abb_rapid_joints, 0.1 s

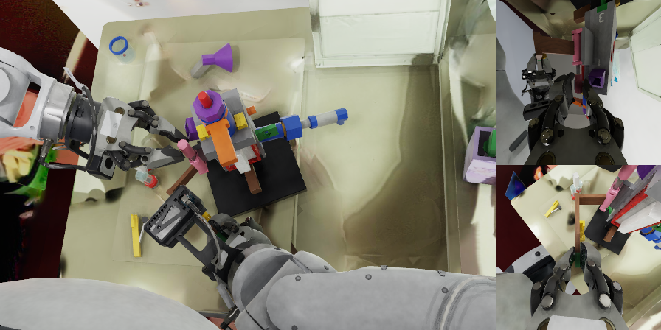R joints -40 -42 -5 -135 -49 38 40, 241 19 144, 42 59 -69, 81 -58 -1, 8. L joints -1 -36 24 -100 -140 39 -11, 347 71 202, -9 -85 -53, 99 -10 0, 13. Camera 105 -205 847, 31 25 -92, 11 -97 -23
T_ROB_R: MoveAbsJ [-39.6,-42.5,-5.2,-134.9,-49.2,37.6,40.1], vmax, fine, tool0;
T_ROB_R: g_MoveTo 8.1;
T_ROB_L: MoveAbsJ [-0.6,-35.7,24.2,-99.5,-139.7,38.7,-10.8], vmax, fine, tool0;
T_ROB_L: g_MoveTo 13.3;

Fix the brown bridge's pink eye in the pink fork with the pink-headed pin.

T_ROB_R: g_MoveTo 0.0;
T_ROB_L: MoveAbsJ [0.3,-36.5,24.5,-98.6,-138.9,38.1,-11.3], vmax, fine, tool0;
T_ROB_L: g_MoveTo 0.0;
